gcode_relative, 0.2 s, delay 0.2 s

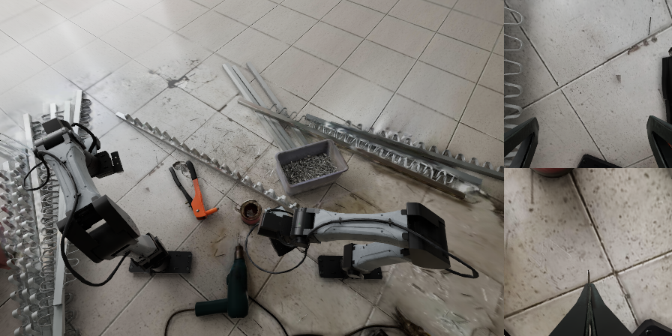R 63 -89 66, 12 10 -99, 50 -87 -3, 1. L 225 480 193, 21 10 -97, 43 -90 0, 98. Camera -154 0 911, 50 2 -87, 3 -100 0

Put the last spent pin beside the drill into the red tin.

T1 G91 G1 X12.7 Y14.3 Z6.7 A-0.3 B0.3 C5.4 S0.0
T2 G91 G1 X0.0 Y0.0 Z0.0 A0.0 B0.0 C0.0 S98.2
